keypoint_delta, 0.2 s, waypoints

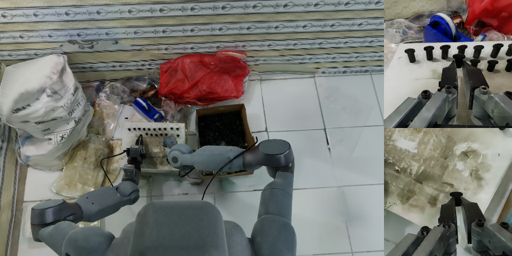R -74 1422 357, -12 96 24, 88 -1 48, 8. L -237 1421 452, 9 34 94, 100 0 -9, 8. Camera 1552, 0 94 33, 100 0 0

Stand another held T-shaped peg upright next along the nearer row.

R500511499505499502496499497 L499516513495499501504499499
